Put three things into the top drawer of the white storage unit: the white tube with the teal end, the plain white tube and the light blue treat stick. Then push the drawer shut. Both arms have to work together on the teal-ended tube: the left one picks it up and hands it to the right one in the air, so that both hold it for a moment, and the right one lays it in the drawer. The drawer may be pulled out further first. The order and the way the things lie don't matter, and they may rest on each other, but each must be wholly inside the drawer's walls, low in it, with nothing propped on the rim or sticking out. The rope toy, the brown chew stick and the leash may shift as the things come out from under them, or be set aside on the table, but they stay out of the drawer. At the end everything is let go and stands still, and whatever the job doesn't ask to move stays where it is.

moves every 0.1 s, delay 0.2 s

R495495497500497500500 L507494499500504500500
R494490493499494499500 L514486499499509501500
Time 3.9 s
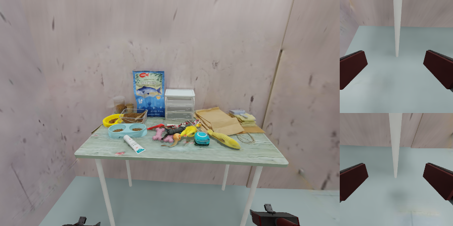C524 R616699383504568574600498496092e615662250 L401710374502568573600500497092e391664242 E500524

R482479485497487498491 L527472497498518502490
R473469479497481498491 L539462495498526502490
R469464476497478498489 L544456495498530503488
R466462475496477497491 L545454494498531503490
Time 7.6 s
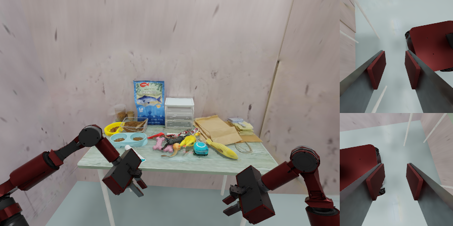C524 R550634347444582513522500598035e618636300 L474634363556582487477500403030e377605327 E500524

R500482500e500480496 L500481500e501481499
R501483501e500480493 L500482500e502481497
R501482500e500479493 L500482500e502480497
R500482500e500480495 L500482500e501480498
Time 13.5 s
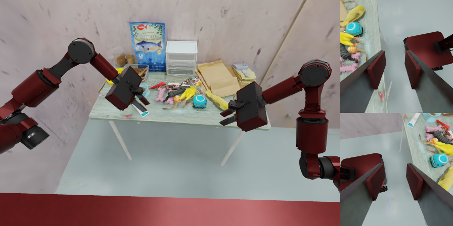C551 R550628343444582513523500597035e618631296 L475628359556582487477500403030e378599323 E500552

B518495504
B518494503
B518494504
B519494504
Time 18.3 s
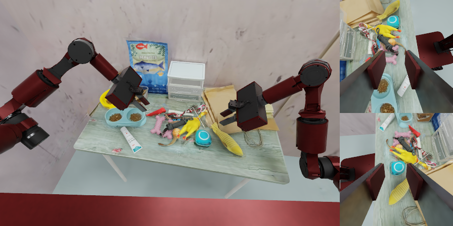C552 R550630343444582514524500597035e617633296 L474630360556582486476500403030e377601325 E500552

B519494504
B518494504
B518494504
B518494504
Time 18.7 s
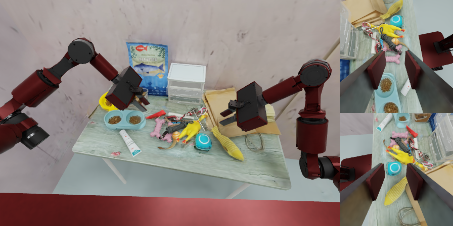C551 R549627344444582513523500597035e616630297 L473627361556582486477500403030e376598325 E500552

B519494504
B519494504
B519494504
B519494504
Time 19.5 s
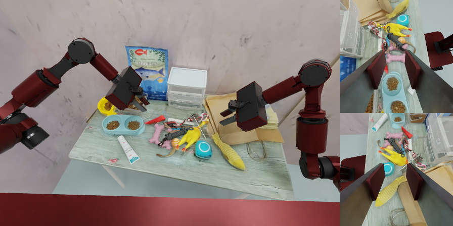C551 R549626346444582513522500598035e618629300 L474626362556582487478500403030e377597325 E500552

B519494504
B519494504
B519494504
B519494504
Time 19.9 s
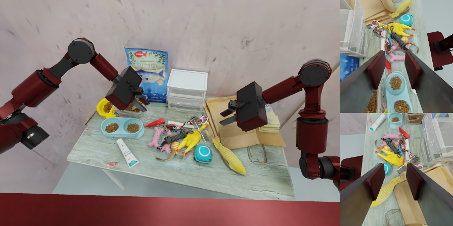C553 R550630343444582514523500597035e618633296 L475630359556582486476500403030e378601324 E500552

B519494504
B519494504
B519494504
B518494504
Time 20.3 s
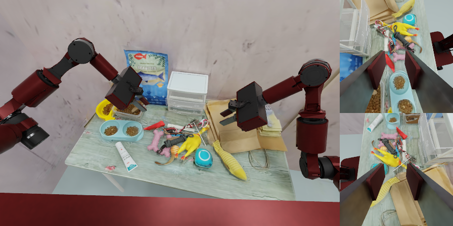C552 R547627341444582513523500597035e615630295 L471627357556582487477500403030e374598322 E500552

B518494504
B518494504
B518494504
B519494504
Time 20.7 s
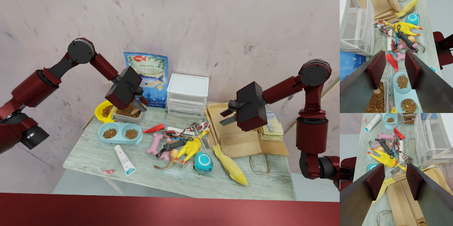C552 R547630341444582513523500597035e615633294 L471631358556582486477500403030e374601322 E500552

B519494504
B514495503
B509496502
B504498501
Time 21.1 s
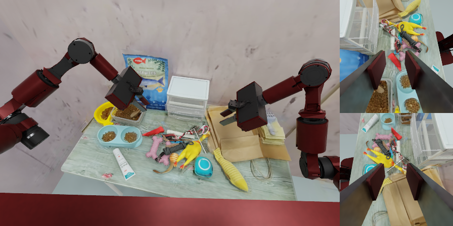C551 R547625348444582514524500597035e614628301 L472625365556582486476500403030e375596331 E500552

hold
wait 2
L506504498501495502500
L512509496502491503500
L525521492503483506500
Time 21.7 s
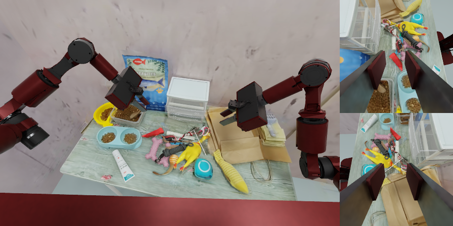C552 R552627341444582514523500597035e619630294 L476627358556582488478500402030e380599322 E500552

L535531489503474509500
L541535485504472510500e553540489
L543535485505471511500e571545483
L546536484504470511500
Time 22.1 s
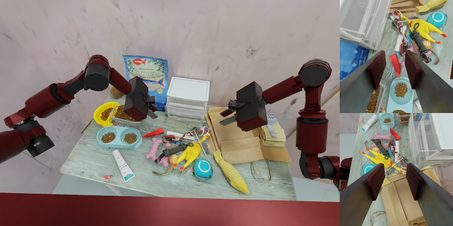C552 R551627341444582514523500597035e619630294 L487637354547588508510503401030e388606320 E500552

L545535485504470510500
L543533485504472510500e585529464
L541531485504473510500e593530447
L532522486502480507500
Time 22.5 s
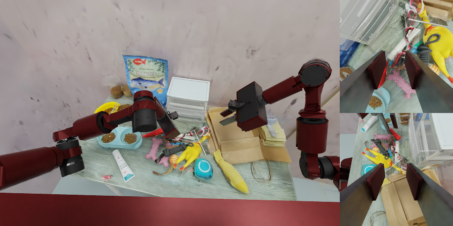C552 R551627341444582514523500597035e619630294 L505653348524592530552515416030e418619312 E500552

L520513490501488504500
L508505497501494502500e520504484
L503502498e509505489
hold
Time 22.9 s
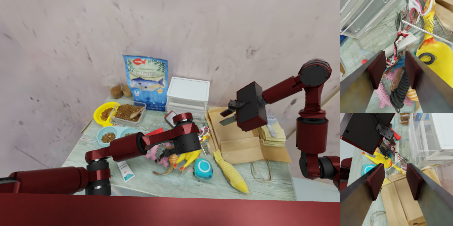C552 R551627341444582514523500597035e619630294 L516661344506592538570523432030e442626297 E500552

hold
hold
L499504502
L499508503
L499519507e504512483
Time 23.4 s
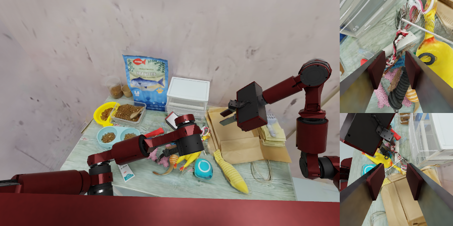C552 R551627341444582514523500597035e619630294 L516662344506592538570523433030e444627294 E500552

L499529511500499499500e505515477
L499527508
L500518506
L500511504500500500486e509506485
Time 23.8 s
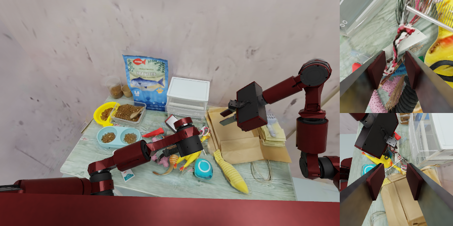C552 R551627341444582514523500597035e619630294 L515671347506592538571523433030e445631289 E500552

L500507503500500500486e513506480
L501505500499499500479
L501501500500500500482
L500500500500500500486
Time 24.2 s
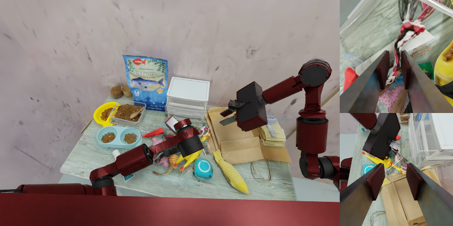C552 R551627341444582514523500597035e619630294 L516675349506592538571523433016e447633285 E500552

L500500500500500500486
L500499500500500500486
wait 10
L500499500500500501490
L500498500500501502490
L498495502501502505490e514496492
L498492503502503508490e520494490
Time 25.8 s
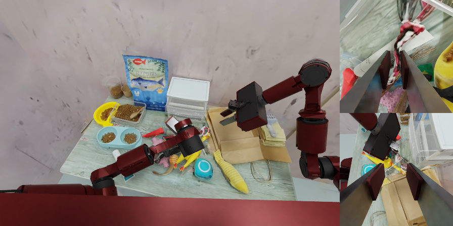C552 R551627341444582514523500597035e619630294 L516675349505592538571523433015e448633284 E500552

L496490501501502507490
L490490501501502506490
L483489500501502504490
L478488499e499508487
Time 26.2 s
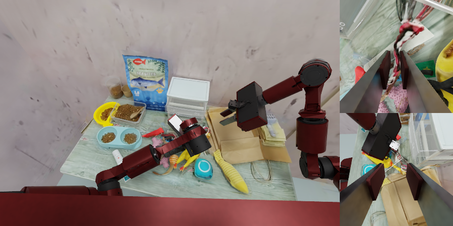C552 R551627341444582514523500597035e619630294 L514672349498592539566531431014e453631282 E500552

R499500500 L472488497500502500490e495513483
R499501500 L470488493499502499490
R490505497501498497500 L461487488499510497490
R482509495501497494500 L454486483498517494490
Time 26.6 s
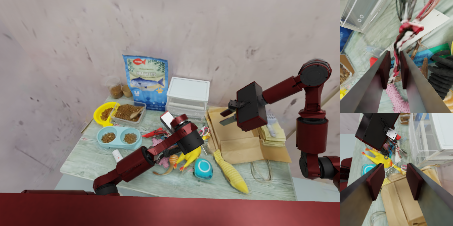C552 R551627341444582514523500597035e619630294 L504667349497591540563533429014e449635278 E500552

R469515492501495491500 L457492470497523495490e459525481
R460519491502493488500 L466495460497528496490e463523476
R453524490503492486500 L474500450497531497490
R450527490503492485500 L479502445498533498490
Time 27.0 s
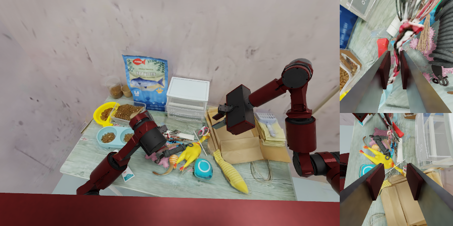C552 R542632339453587512518496598035e612629297 L486662340514592535541527413014e432645274 E500552

R452532494503492486500 L481504443498533499490
R454535498503492486500e454496500 L481504443498533499490e467511478
R457539502503492486494e453496497 L484514456498525499490e474511471
R457541504502492487494 L488525468499515499490
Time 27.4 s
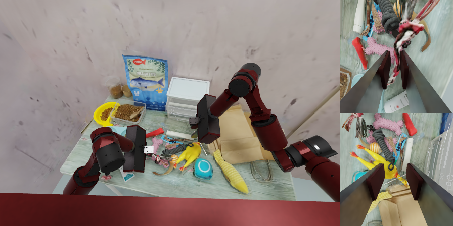C552 R525643336469594511506491599035e598626301 L478662320530592523502524403014e417651267 E500552

R468533504502494489500 L492532481499507500490
R476523503502496492500 L496534490
R487512502501498496500 L499524496e499504475
R496503500e489504492 L499514499e507503480
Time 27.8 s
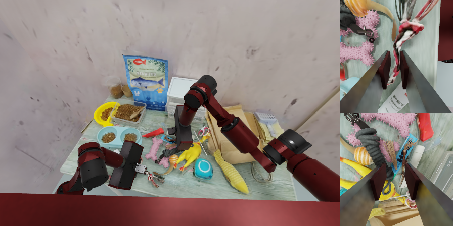C552 R509660338487599511494488599030e581624301 L472671306536592513476523406014e405655256 E500552

Re493505492 L501506499
hold
hold
hold
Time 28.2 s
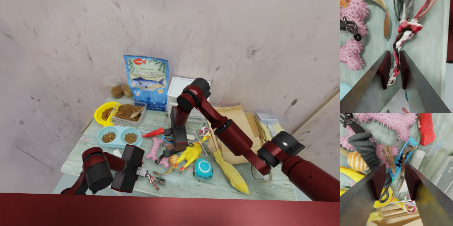C552 R506663339490599512492487599030e576624299 L473677305536592513476523406014e405656249 E500552

hold
hold
R501500504501501498495 L500499500500500500514
R502501508502502496495 L500499500500500500513
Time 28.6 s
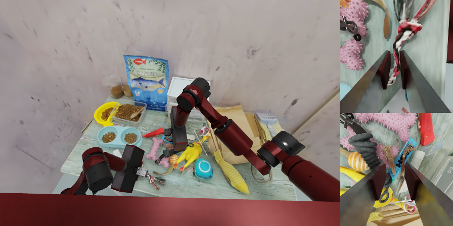C552 R506663339490599512492487599030e576624299 L473678305536592513476523406014e405656249 E500552

R503514513503504495493 L500499500500500500505
R504527517503505494494 Le510500493
R502529512501503496500e491506489 L496490499e513500495
R500525506e493510486 L492480497
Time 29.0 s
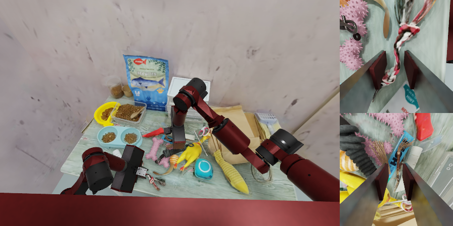C552 R507667343496599515495485599022e574623299 L473678305536592513476523406027e405656249 E500552

R499520502 L489472504500500499500
R500516501 L488467511499500498500
R500509501500499500492 L489471529496500494500
R500503501500500500492 L491476545494501492500
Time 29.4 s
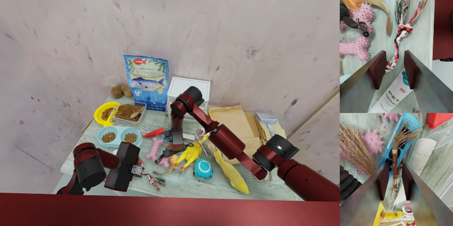C552 R507677346499599516497484599021e572626296 L468670305536593511476521405027e409655252 E500552

R500501500500500500489 L491478552494501491506
R500500500500500500490 L492479554494501490506
R500500500500500500493e495503494 L499483553493501490505
R500500500500500500495e495503493 L505485551493501490500
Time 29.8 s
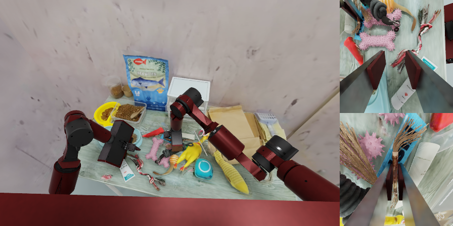C552 R506678346498599516496484599007e572626295 L465660324546589502477515404032e411650270 E500552

R500501499500500500495 L516490548493501490500
L525494547493501490500
L532497543493501490500
L534499539494501491500
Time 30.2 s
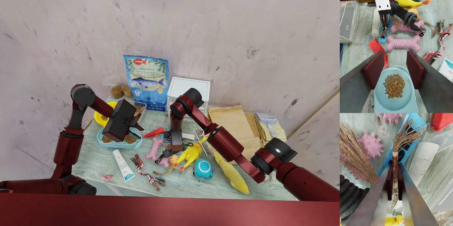C552 R506678346498599516496484599006e571627294 L469656345558581492478506403035e413641287 E500552

L526500527496501493500
L517499517497501495500
L508498507
L503498501
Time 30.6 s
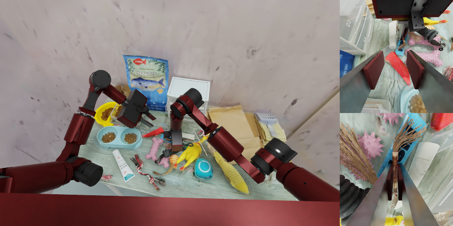C552 R506678346498599516496484599006e571627293 L480656358566574485477501403035e417632298 E500552

hold
hold
hold
hold
hold
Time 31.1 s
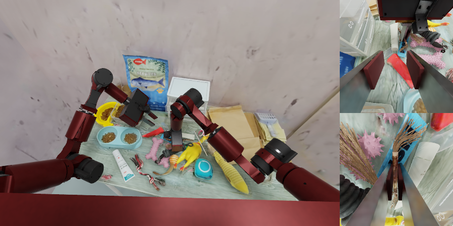C552 R506678346498599516496484599006e571627293 L482656360567572484477500403035e418631300 E500552

hold
R498498500
R496497499
R494488498
R493479497
R497469492
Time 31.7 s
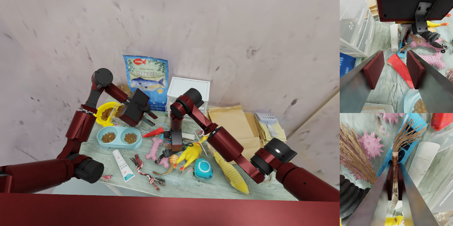C552 R506678346499599516496484599006e570627294 L482656359568572484477500403035e418631300 E500552

R502463486499501500495
R509464473496501501495e496502494
R512467462494501502495e497508489
R514481452493502502495 L503503500
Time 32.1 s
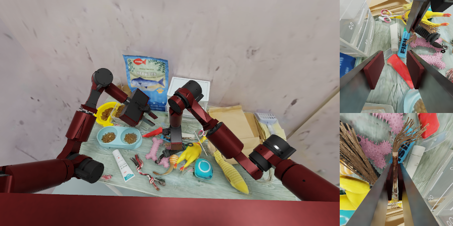C552 R506665341499599514497486599006e568625294 L482656359568572484477500403035e418631300 E500552

R515491447494502502495 L506506499
R516498444494502502495 L512511498
R515501443494502502495 L517517496
R514506445495501502495 L518519495
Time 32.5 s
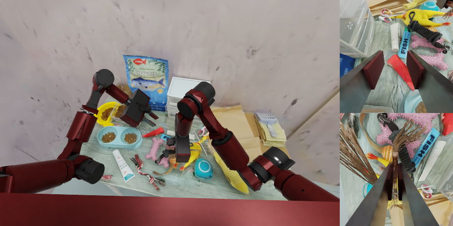C552 R511657320496600506499494600006e568631287 L484658359568572484477500403035e419631299 E500552

R513510448495501502495 L518518496
R509527463497501501495 L512512497
R504542476 L506505498
R503541486 L502501500
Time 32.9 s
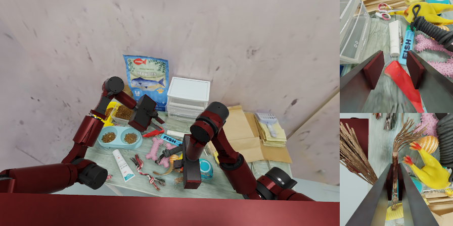C552 R516661298493600499501501600006e571641274 L491665358568572484477500403035e422633297 E500552

R502534493
R501522498
R501512499
R500505499
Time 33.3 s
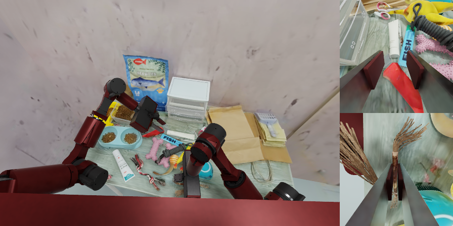C552 R516675293493600498501502600006e577647265 L492666357568572484477500403035e423633296 E500552

hold
hold
hold
hold
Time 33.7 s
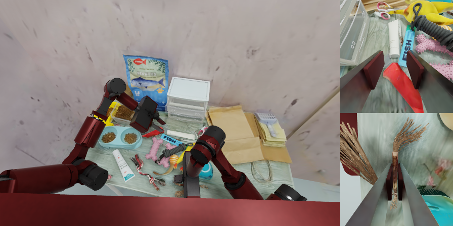C552 R516678293492600498502502600006e579648263 L492666357568572484477500403035e423633296 E500552

R500499500499500500517 L503503499
R500499500499500500517 L506506499501499500500
R500499500500500500506 L515514497500497500500
R500498500 L523522495500496500500
R500487500 L520520496
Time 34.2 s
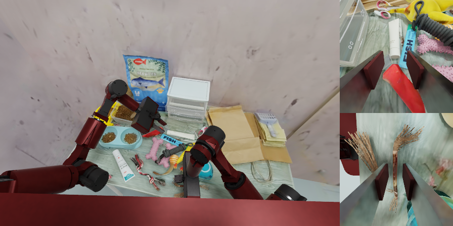C552 R517678293493600498502503600023e578648264 L494668357568572485478501402035e424633295 E500552

R500476501 L514515497
R500462503 L510510498
R500452504500501500500 L508507498
R502456516501505500500 L504503499500500501492
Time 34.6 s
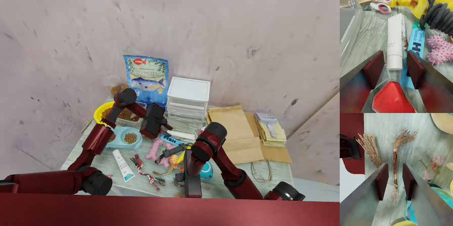C552 R518672293494600497502503600023e576646266 L501675356568572487481501402035e428635291 E500552

R505464527502509501500 L501501500500500501492
R509473539503513501507 L500501500500500500483
R512480548504515501507 L499500500500500500483
R512484549504515501508 L499500500500500500486
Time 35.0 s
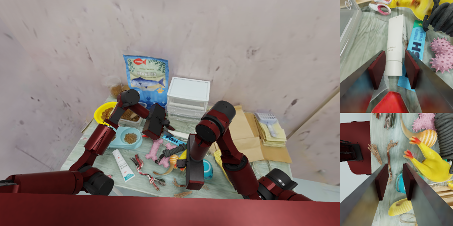C552 R519655301492600500511501599025e571639276 L504676355568572487481501402026e429635291 E500552

R512486547504515501506 L500500500499500500487
R508489534503510501500 L500500500499500500492
R505493521502506500500 L500500500500500500492
R502497509500503500500 L500500500500500500492
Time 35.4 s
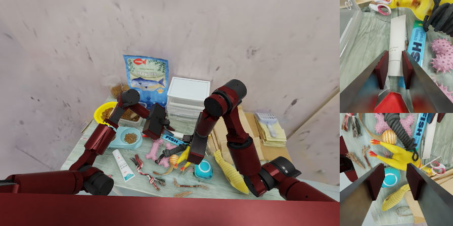C552 R524649320492599507531496595035e572634285 L504676356568572487480501402019e429635292 E500552

R501499502
hold
hold
hold
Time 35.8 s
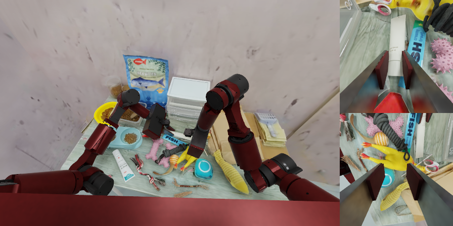C552 R525648324492599508535495593035e573632287 L504676356568572487480501402019e429635292 E500552

L496496500
L493492501
L486482501
L480473502
L483460499501501500490
L488450495500502500490
